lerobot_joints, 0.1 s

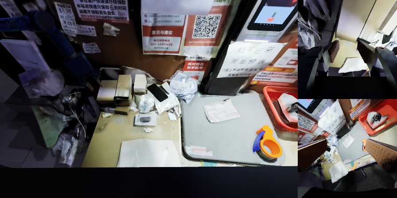R joints 99 -37 -144 -54 -144 -80, 248 -508 540, 57 -1 -82, -52 -78 -36, 75. L joints 7 42 -68 61 -69 134, 515 266 219, -6 -28 -96, 33 -91 24, 43. Torso joints 149. Base. Head 0 53. Camera 23 1 760, 60 -1 -80, -1 -100 0
{"right_j1.pos": 99.3, "right_j2.pos": -37.0, "right_j3.pos": -144.5, "right_j4.pos": -54.2, "right_j5.pos": -143.9, "right_j6.pos": -80.1, "right_grip.pos": 100, "left_j1.pos": 6.5, "left_j2.pos": 41.9, "left_j3.pos": -68.5, "left_j4.pos": 61.1, "left_j5.pos": -69.3, "left_j6.pos": 134.5, "left_grip.pos": 57, "t1.pos": 149.0, "forward.pos": 0.0, "left.pos": 0.0, "turn_left.pos": 0.0, "pan.pos": 0.0, "tilt.pos": 53.0}

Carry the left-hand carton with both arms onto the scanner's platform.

{"right_j1.pos": 99.3, "right_j2.pos": -37.0, "right_j3.pos": -144.5, "right_j4.pos": -54.2, "right_j5.pos": -143.9, "right_j6.pos": -80.1, "right_grip.pos": 100, "left_j1.pos": 6.5, "left_j2.pos": 42.1, "left_j3.pos": -68.4, "left_j4.pos": 61.8, "left_j5.pos": -68.8, "left_j6.pos": 134.8, "left_grip.pos": 58, "t1.pos": 149.0, "forward.pos": -0.1, "left.pos": 0.0, "turn_left.pos": 0.0, "pan.pos": 0.0, "tilt.pos": 52.9}
